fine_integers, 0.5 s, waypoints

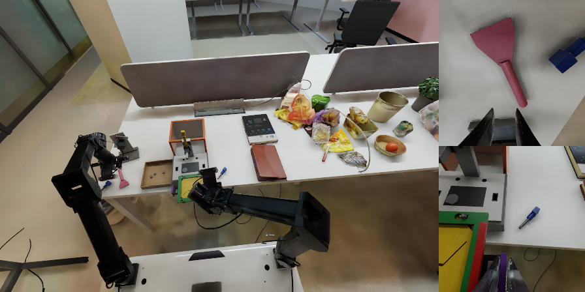R 279 -43 133, 77 2 -64, 3 -100 1, 6. L 460 442 62, 9 0 -100, -13 99 -2, 23. Camera -89 -68 831, 64 -3 -77, -9 -100 -3
27896,-4308,13327,-28380,-465,-13302,604,45999,44152,6245,-1971,30450,-144,2343

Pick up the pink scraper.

27900,-4290,13344,-28402,-462,-13289,0,44244,44422,5565,-2395,31268,54,2428
